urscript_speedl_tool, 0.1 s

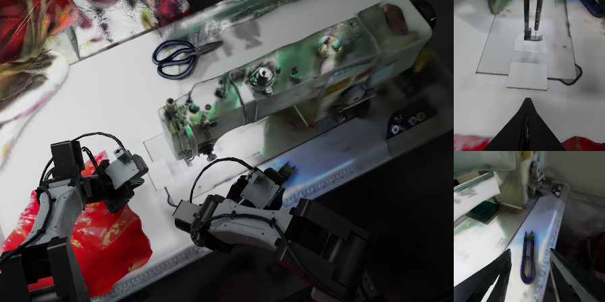R 90 957 286, 54 47 69, 79 -1 -61, 54. L -201 1030 316, 60 72 35, 54 -4 -84, 0. Camera 1053, 0 93 35, 100 0 0

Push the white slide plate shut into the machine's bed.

speedl(in_tool([0.000, 0.000, 0.000, 0.00, 0.00, 0.00]), a=5) # right
rq_move(114) # right
speedl(in_tool([-0.003, -0.008, -0.003, 0.00, 0.00, 0.00]), a=5) # left
rq_move(255) # left
